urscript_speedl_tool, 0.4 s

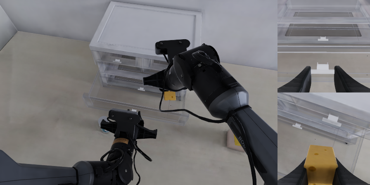R 89 434 301, -4 90 44, 100 0 9, 26. L -18 525 240, 16 47 87, 98 1 -18, 29. Camera 634, 0 85 53, 100 0 0

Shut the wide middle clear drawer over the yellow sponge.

speedl(in_tool([-0.061, -0.014, 0.140, -0.02, -0.12, 0.00]), a=5) # right
rq_move(192) # right
speedl(in_tool([0.003, 0.001, 0.004, 0.00, 0.00, 0.00]), a=5) # left
rq_move(197) # left
